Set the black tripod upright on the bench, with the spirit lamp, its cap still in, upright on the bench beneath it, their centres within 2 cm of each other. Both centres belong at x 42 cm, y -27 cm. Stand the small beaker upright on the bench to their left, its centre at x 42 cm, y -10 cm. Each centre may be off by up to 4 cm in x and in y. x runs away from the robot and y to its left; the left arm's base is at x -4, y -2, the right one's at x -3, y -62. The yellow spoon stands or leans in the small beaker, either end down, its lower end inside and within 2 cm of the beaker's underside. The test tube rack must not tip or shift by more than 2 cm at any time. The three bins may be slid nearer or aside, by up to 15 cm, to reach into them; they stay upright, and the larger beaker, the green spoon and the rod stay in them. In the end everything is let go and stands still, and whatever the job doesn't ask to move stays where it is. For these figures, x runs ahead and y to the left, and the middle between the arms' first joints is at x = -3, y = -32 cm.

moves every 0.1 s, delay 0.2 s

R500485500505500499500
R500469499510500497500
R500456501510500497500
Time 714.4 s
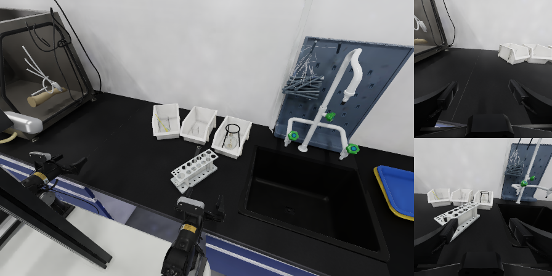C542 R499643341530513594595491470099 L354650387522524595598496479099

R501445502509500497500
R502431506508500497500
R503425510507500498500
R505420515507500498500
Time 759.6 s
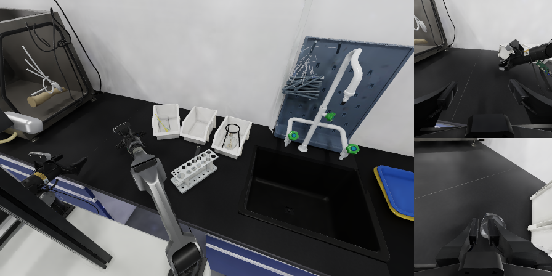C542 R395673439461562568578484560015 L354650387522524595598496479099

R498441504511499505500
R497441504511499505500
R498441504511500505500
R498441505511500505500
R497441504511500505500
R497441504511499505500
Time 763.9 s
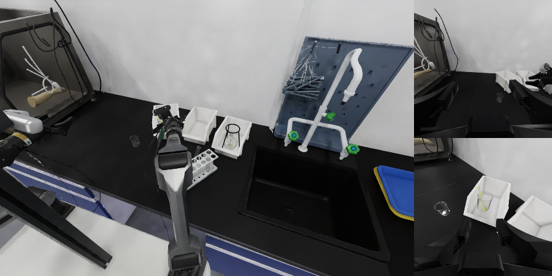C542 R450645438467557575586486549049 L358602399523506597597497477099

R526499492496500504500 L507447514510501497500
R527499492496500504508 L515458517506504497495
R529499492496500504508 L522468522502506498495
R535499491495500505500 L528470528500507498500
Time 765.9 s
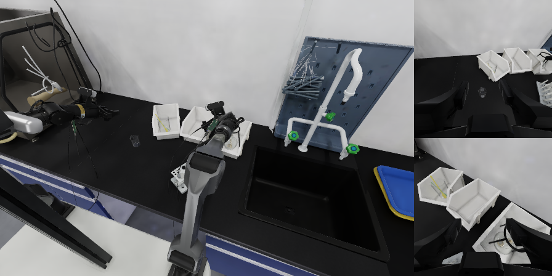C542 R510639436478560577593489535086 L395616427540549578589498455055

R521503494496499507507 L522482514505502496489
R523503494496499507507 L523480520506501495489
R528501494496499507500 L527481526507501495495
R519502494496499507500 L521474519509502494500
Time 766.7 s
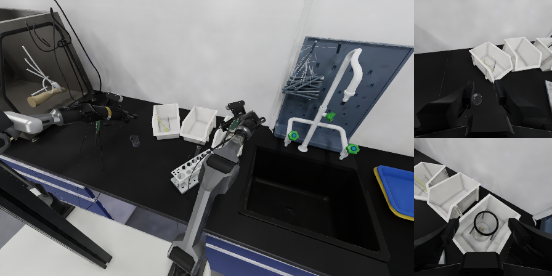C542 R532638435482563576595489531095 L409631440538557573589500454035

R497501495498497507500 L517466516510502492494
R492501496498497507500 L515462513510502492494
R489500497498497507500 L514460512510502492500
R488500497499497507500 L511459510510502492500
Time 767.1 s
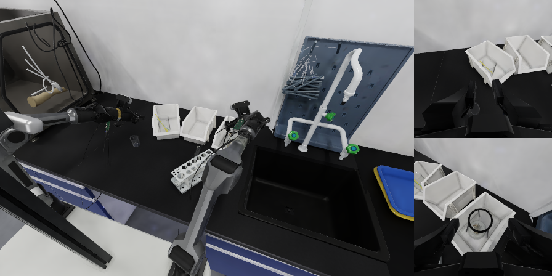C542 R537639435483563575595490530095 L415637446539558572588500453028

R488500496499496507500 L508455507510501492500
R488500496499496507500 L507453506511501492500
R487500497499497507500 L507452506511501491500
R487500497499497508500 L508453506511501491500
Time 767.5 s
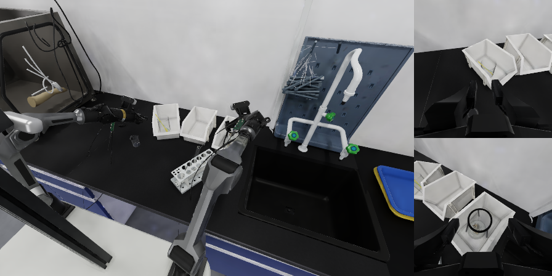C542 R537639435483564575595490530095 L417641449539559571588500452026

R488500497499497508500 L508453506510501491500
R488500497499496507500 L508453507510501492500
R487500497499496507500 L507451505510502492500
R488499496499497507500 L505449503510502492500
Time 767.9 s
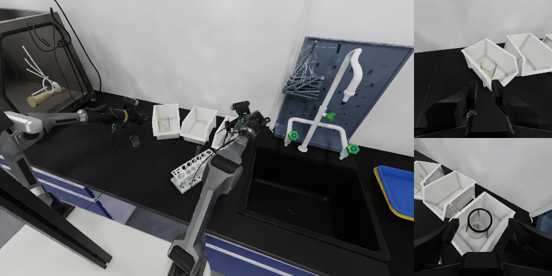C542 R537639435483564575595490530095 L418643451539558571588500452026

R488499496499497507500 L504447502511501492500
R487500497499496508500 L503446501511501491500
R487500497499496508500 L503445501510500491500
R487499497499497507500 L504446501510501491500
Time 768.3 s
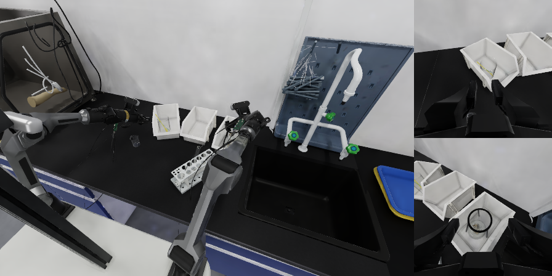C542 R537639435483564575595490530095 L419644452539558571588500452026

R488499497499497507500 L503447501510501492500
R488499497499497507500 L503447500510501492500
R488499497499496507500 L503447501510501492500
R488499497499496507500 L503447501510501492500
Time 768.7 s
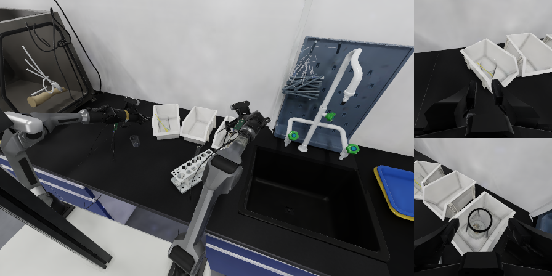C542 R537639435483564575595490530095 L419644452539558571588500452026

R488499497499497507500 L503447501510501492500
R488500497499497507500 L502447501510500491500
R488500497499497507500 L502447501510500491500
R488499497499496507500 L503447500510500491500
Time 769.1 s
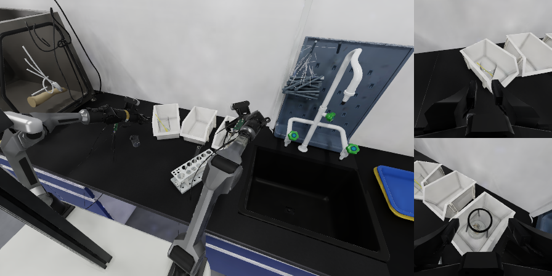C542 R537639435483564575595490530095 L419644452540558571587500451026

R488500496499497507500 L503447500510501492500
R488500496499497507500 L503447500510501492500
R488500497499497507500 L503447500510501492500
R488499497499497507500 L503447500510501492500
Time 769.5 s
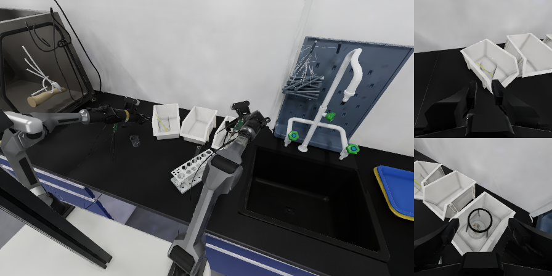C542 R537639435483564575595490530095 L419643452539558571588500452026

R488498497499497507500 L503447500510501492500
R488498497499497507500 L503447500510501492500
R488498497499497507500 L503447500510501492500
R488498497499496507500 L503447500510501492500
R488498497499496507500 L502451499509501492500
R488499497499497507500 L502454499509501493500
